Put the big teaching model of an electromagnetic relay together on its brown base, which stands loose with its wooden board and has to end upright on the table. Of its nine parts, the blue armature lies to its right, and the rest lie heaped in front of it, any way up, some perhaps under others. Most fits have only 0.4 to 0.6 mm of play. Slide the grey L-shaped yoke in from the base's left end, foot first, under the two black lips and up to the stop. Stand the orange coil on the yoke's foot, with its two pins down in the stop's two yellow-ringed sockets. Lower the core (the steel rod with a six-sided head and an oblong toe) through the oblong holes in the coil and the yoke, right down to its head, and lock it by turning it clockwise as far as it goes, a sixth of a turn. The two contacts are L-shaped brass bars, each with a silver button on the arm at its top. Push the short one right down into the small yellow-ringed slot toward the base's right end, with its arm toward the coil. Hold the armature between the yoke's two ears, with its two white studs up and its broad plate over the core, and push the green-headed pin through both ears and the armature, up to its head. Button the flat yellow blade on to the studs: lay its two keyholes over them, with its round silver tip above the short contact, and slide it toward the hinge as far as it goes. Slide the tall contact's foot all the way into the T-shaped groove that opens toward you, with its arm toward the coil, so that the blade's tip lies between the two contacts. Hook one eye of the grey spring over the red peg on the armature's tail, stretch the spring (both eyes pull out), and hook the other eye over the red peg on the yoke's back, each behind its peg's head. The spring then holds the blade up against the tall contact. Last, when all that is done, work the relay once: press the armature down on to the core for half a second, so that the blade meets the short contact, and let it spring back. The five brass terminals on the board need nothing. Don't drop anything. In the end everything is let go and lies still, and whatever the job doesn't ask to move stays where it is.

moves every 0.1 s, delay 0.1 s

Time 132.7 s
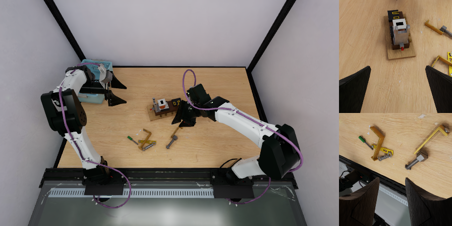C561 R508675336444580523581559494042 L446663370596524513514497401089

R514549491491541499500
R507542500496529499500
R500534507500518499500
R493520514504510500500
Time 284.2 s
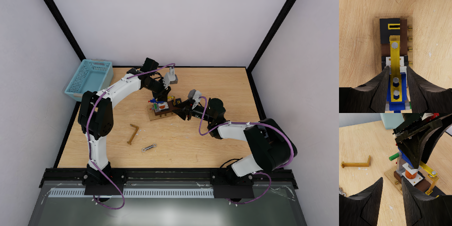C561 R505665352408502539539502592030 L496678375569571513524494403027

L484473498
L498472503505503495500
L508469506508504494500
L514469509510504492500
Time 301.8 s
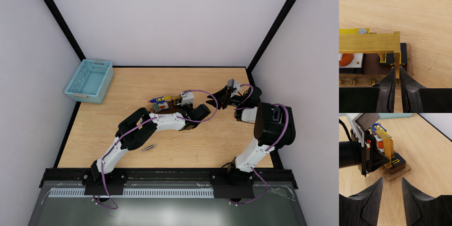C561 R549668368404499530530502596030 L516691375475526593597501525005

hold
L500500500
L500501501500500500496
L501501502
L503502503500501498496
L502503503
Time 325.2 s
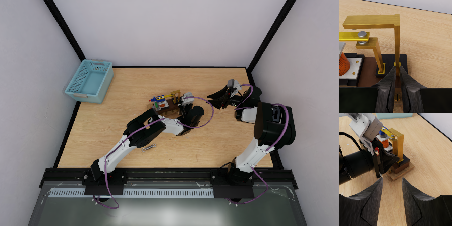C561 R549668368404499530530502596030 L514693384469504595595498531012

L508494488
L514491476
L515490470
L515489466
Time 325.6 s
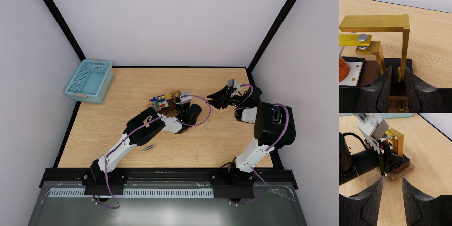C561 R549668368404499530530502596030 L512694386468504595595498532019

L517488461
L517487463500502502500
L516486467499503502500
L512486470498503504500
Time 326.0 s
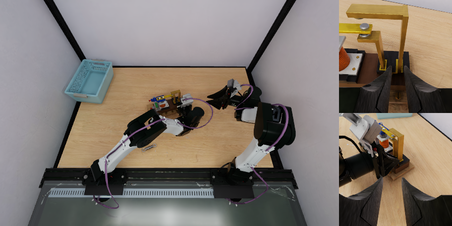C561 R549668368404499530530502596030 L514694383467504594594495533019

L509484471498503506500
L510474464497504509500
L511464457496506511500
L511454445494509516500
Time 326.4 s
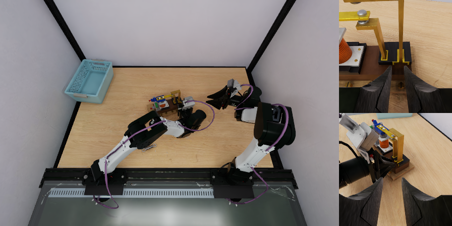C561 R549668368404499530530502596030 L515697379469506595595502531019

L510446437493511518500
L504442433491513523500
L498443431489515527500
L487453434484518532500
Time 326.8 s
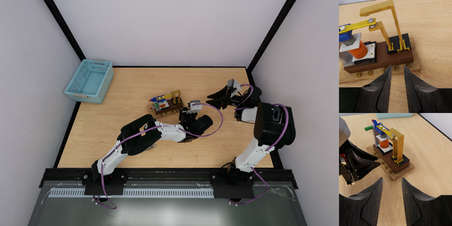C561 R549668368404499530530502596030 L518688367476509597596520521019

L479463438481520536500
L470477448477520539500
L464488457474521540500
L462501465470521540500
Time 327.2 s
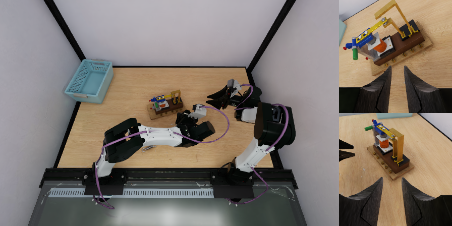C561 R549668368404499530530502596030 L514678352488521597588547500019

L462510470467521539500
L463517476464521536505
L461522480461521534505
L461524480459521529505
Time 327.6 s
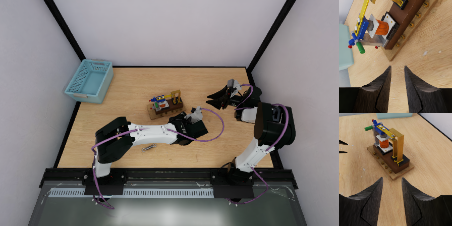C561 R549668368404499530530502596030 L503684346491552585562570464022

L464524478457522525500
L466521473455523520500
L466520469453523517500
L465514460451523514500
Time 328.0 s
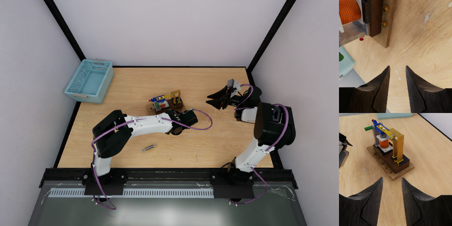C561 R549668368404499530530502596030 L489695344485581557540558429024

L464508453450522511500
L469500450456520507500
L474495451461517504500
L483496462474514502500
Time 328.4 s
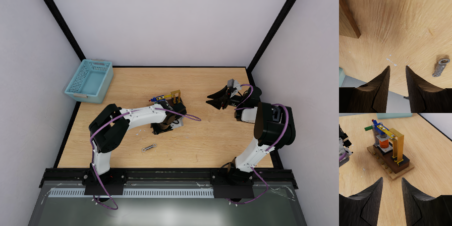C561 R549668368404499530530502596030 L477700336482597518527523406024

L488499472484511501500
L491500479491509501500
L492500481494508502500
L495497485497507502500
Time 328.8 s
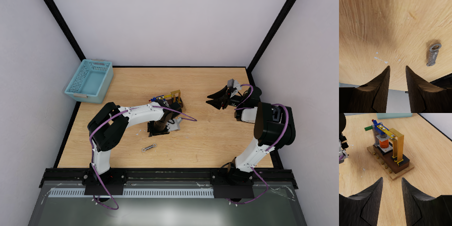C561 R549668368404499530530502596030 L474702331482598503523507403024

L498495488499506501500
L499494489499506501500
L499494490499506501500
L499493490499506501500
L499493490500506501500
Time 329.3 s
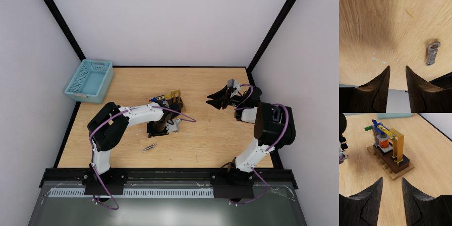C561 R549668368404499530530502596030 L473702330482598501522505403024

L499493491500505501500
L500493493500504500500
L502492496501503500500
L501494498
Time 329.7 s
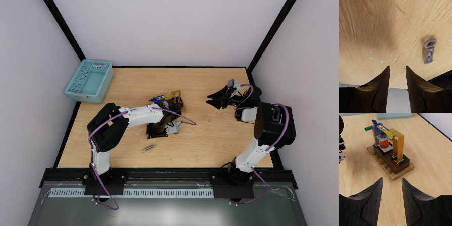C561 R549668368404499530530502596030 L473702328481598501519505402024

L499497499
hold
hold
hold
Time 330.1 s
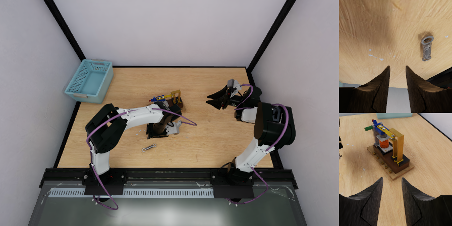C561 R549668368404499530530502596030 L473700328481598501518505402024

hold
L505498496500495498500
L509496491500491496500
L514493481498483496500
L518490472497477496500
L513495469494479501500
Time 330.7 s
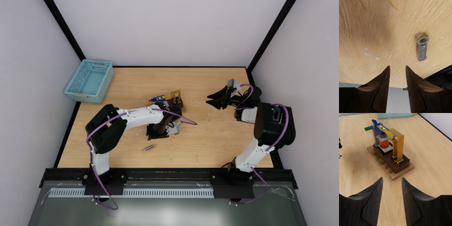C561 R549668368404499530530502596030 L473700325481598500524504403024

L506501470493483504500
L500506478493488505500
L497510485494492505500
L498511491495494504500
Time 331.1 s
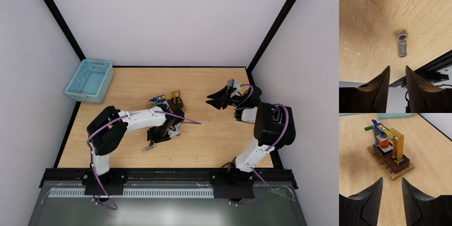C561 R549668368404499530530502596030 L475699318480598494536502407024

L499510493496496504500
L499508494496497503500
L499507495497497503500
L500507495497498502500
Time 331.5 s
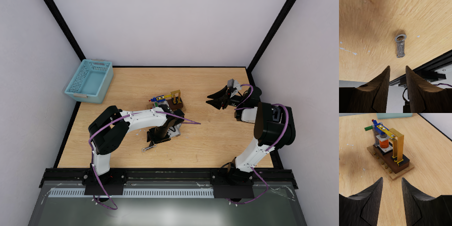C561 R549668368404499530530502596030 L475699317478597492538501408024

L500507496497498502500
L500506496497498502500
L501504497
L501501499
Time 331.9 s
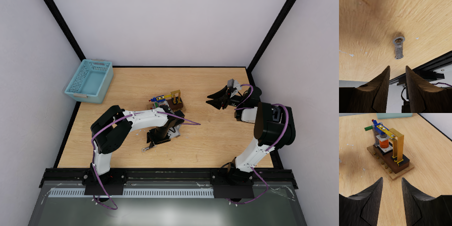C561 R549668368404499530530502596030 L474701316476597489540499408024

L502499500
L502498501
L502498501
L502498502
L502499502
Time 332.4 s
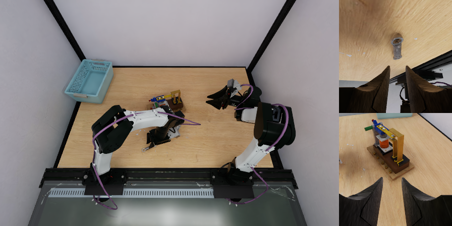C561 R549668368404499530530502596030 L474701315476596488541499409024

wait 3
L500503502501500499500
L500506503
L500513503501499498500
L499520503501499497500
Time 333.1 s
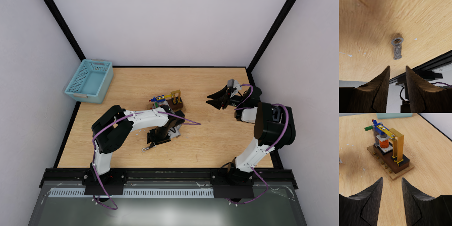C561 R549668368404499530530502596030 L475701316477597489541499409024

L496525501
L492528497500499500500
L491525497
L492521498499499501500
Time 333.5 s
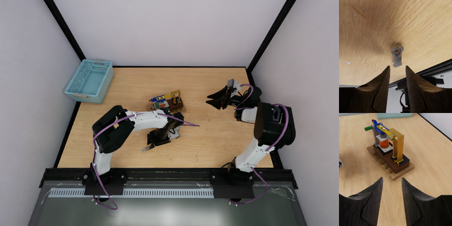C561 R549668368404499530530502596030 L474706315478597489541499409024

L494515499
L495511499
L494509499
L494508498
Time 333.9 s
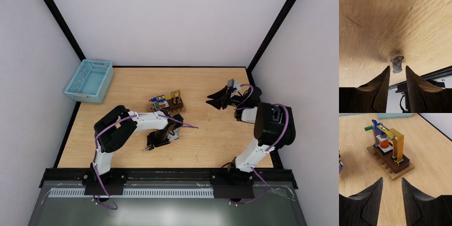C561 R549668368404499530530502596030 L474709315478597489541499409024

L494507498
L494507499
L494506499
L495505499
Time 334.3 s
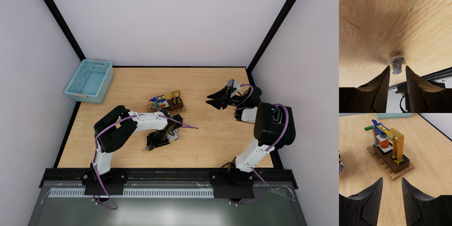C561 R549668368404499530530502596030 L473710315477597489541499409024

L498503501500500500475
L500502501500500500475
L500501500500500500485
L500501500500500500488
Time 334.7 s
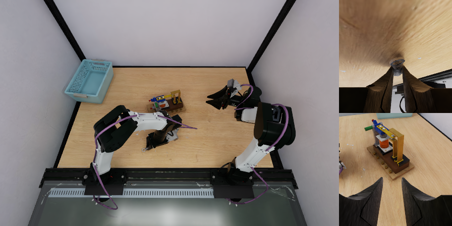C561 R549668368404499530530502596030 L473710315477597488541499409013

L500501500500500500488
L500501500500500500487
L499499500
L499497500
L496488498
L494479496499500502490
L494469496
L495460497
L501461501
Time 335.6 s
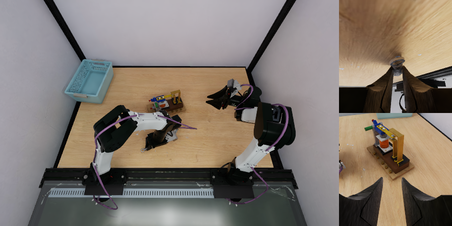C561 R549668368404499530530502596030 L471709313475596486542498409013

L507466506502500497490
L506475505502500497490
L503481502
L501482501
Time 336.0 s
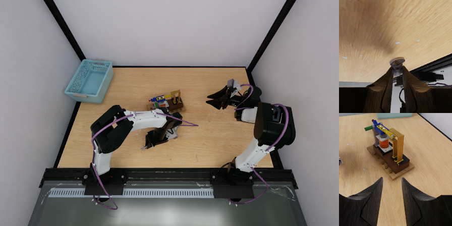C561 R549668368404499530530502596030 L472704314475596487542498409013

L502483501
L503483502
L503483502502501498490
L503485502502501498490
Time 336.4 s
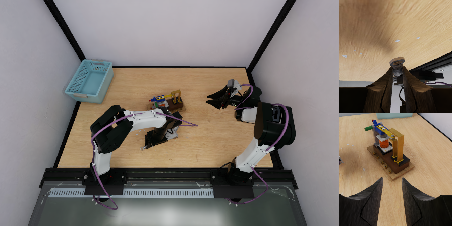C561 R549668368404499530530502596030 L472703314475596486542498409013

L503490502
L500496500
hold
L499502499
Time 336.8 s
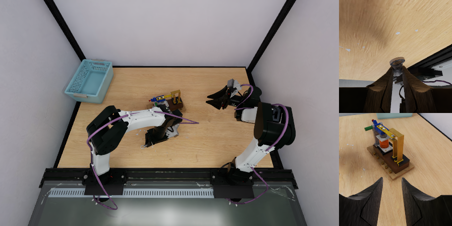C561 R549668368404499530530502596030 L473699315477597488542499409013

L500502500
L500502500
L500502501
L500502501
L499502501
L500502501
L500502500
L500502500
R494501504501502500500 L493498494494501501490
R489501507502504500500 L486494488489502501490
R472506511502506500500 L473484475476503499490
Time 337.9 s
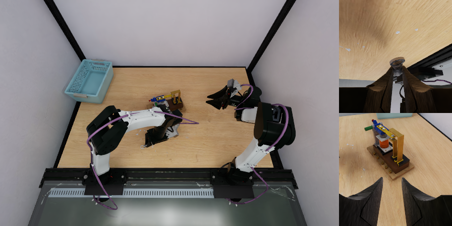C561 R549668368405499530530502595030 L472699315477596487541498409013

R454511514503508500500 L462476464464502496490
R435519508502508501500 L461470461459499486490
R427525504501509501500 L466466461458496477490
R427526497502511501500 L484468472467493465490
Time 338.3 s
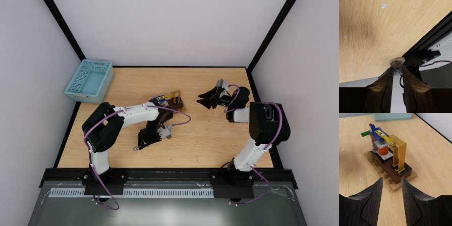C561 R534671370405499532532502595030 L463694309482591462540471413013

R429523494503512501500 L499472482475491456490
R433520486505512501500 L512479498487491451490
R436518481505513501500 L520483510496490448490
R444517473505510501500 L525486526507491448490
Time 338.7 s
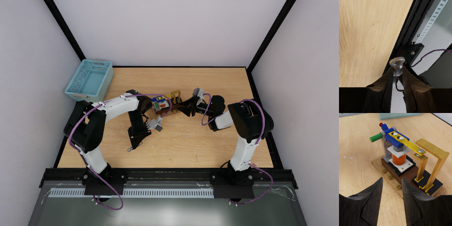C561 R509681363406501535535505594030 L459688309519581445533442426013

R450515468504508500500 L528488539515491448490
R466510474504506501500 L528488553523492450490
R479506480504504501500 L526488561528493452490
R492500493504504501500 L522486569532494456490
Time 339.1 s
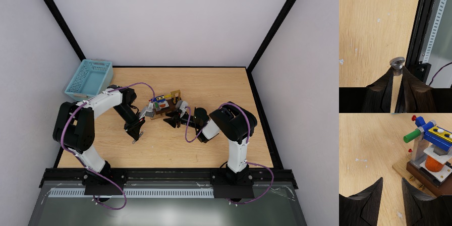C561 R492688351407505535536505593030 L462686321557571459516442420013

R499496500504503502500 L520484575536495459490
R499494501505502502500 L516484578536496463490
R499494500505501502500 L514485581537497466490
R499494499505501502500 L512489579533498471490
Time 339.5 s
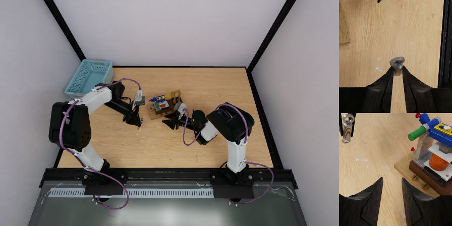C561 R491689350407505538538505592030 L464684341579559484507464407013

R499494499504501502500 L510492577531499474490
R499495498504501502500 L511494567526500478490
R499498498 L512496559522500481490
R499499498 L516496542515501485490
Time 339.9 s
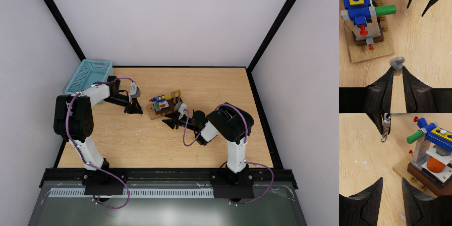C561 R492688351408503539539503592030 L464686358588548498506484401013

R499497500 L520495530510502488490
R499494501 L520491519506502490490
R499493501 L520490512504502491490
R499493500 L518489506503502491490
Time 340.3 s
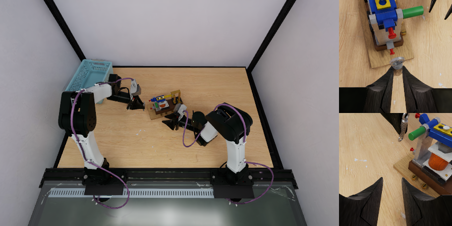C561 R492689350408504539539503592030 L466689368590543503506494400013

R499493500 L515489504502502492490
R499493500 L512490503501502492490
R499493501 L510491501500502492490
R499493501 L510491501501502492490
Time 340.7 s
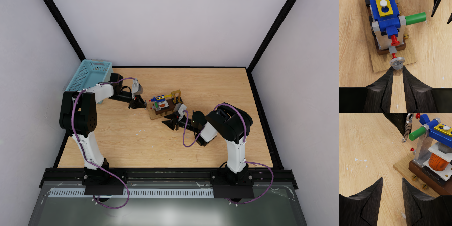C561 R491689350408504539539503592030 L468689369590543503506496400013

R499493501 L510491501501502492490
R499493501 L509492501501502493490
R499493501 L507494500500502494490
R499493501 L504497499499501496490
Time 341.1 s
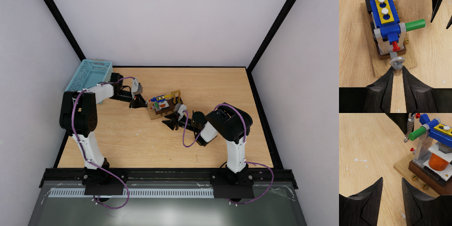C561 R491689350408504539539503592030 L470687370592538503504497400013

R499493501 L501498499
R499493501 L500499500
R499493501
R499494501
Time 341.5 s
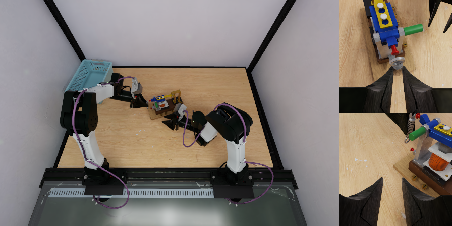C561 R491689350408504539539503592030 L471687370594535502503495400013

R499493501
R499493501
R499494501 L500500501501500501490
R499494501 L501500502502500500490
R499494501 L501501502
R499494501 L502502502502500502490
R499494501 L503503499
R499494501 L504503498500501502490
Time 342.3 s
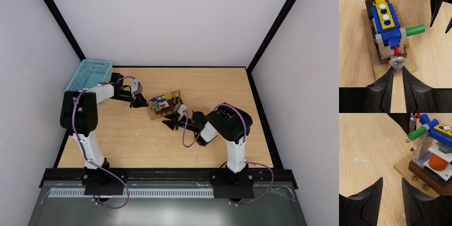C561 R491689350408504539539503592030 L471686370594535502503497400013

R499494501 L504502498501501501490
R499494501 L503501499
R499494501 L502501501502501501490
R499494501 L503501502503501501490
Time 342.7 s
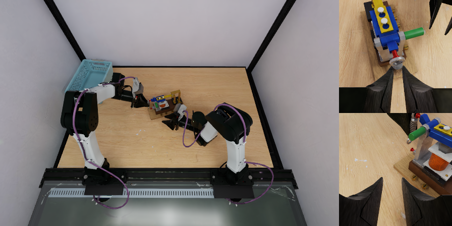C561 R491689350408504539539503592030 L472686370594535501502498400013

R499494501 L502501503504501501490
R499494501 L502502504504501502490
R499494501 L501503503503500502490
R499494501 L501504503503500503490
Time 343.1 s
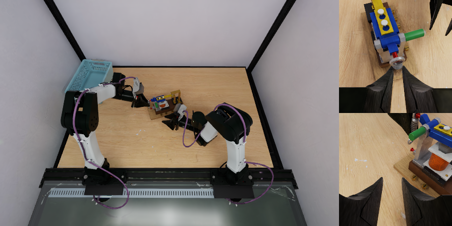C561 R491689350408504539539503592030 L473686370594535501502499400013

R499494501 L501504502503500503490
R499494501 L502504501502501503490
R499494501 L503503501502501502490
R499494501 L504502501503501502490
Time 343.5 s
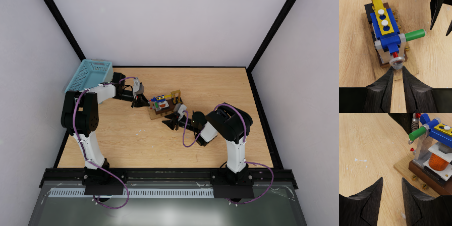C561 R491689350408504539539503592030 L473686370594535501502499400013

R500494501 L504502502503501502490
R500494500 L503503503504501502490
R500494500 L503503503504501503490
R500494500 L502503503503501502490
R500495500 L502503503503500502490
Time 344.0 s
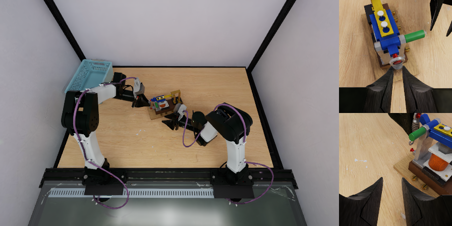C561 R491689350408504539539503592030 L474686371594535501501500400013

R500494500 L501502503503500502490
R500494500 L501502502503500502490
R500495500 L500502502
R500495500 L499502501
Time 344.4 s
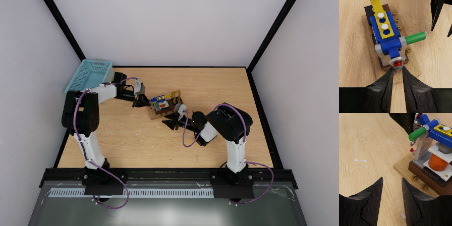C561 R491689350408504539539503592030 L475686371594535501500502400013

R500494500 L498503501
R500495500 L498503500
R500495500 L498502499
R500495500 L498501499
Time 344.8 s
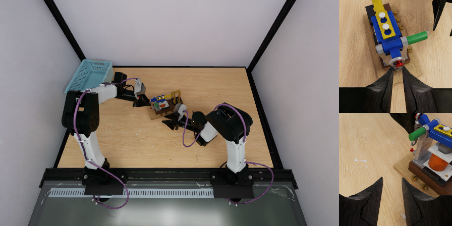C561 R491689350408504539539503592030 L474687372593536502500503400013

R500495500 L499501498
R500495501 L499500498
R500495500 L499500498
R500495501 L499500498
R500495501 L500500499
R500495501 L500500500498499500490
R500494501 L500500499497499501490
R500494501 L500500499496498501490
R500495501 L500501498494498501490
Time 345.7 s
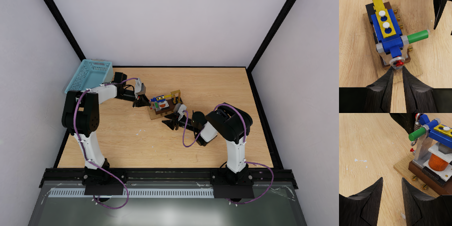C561 R491689350408504539539503592030 L474687372593537502501503400013

R500495501 L501500497493498501490
R500495501 L499500497493498501490
R500494501 L497500498494497502490
R500495501 L497499499495498502490
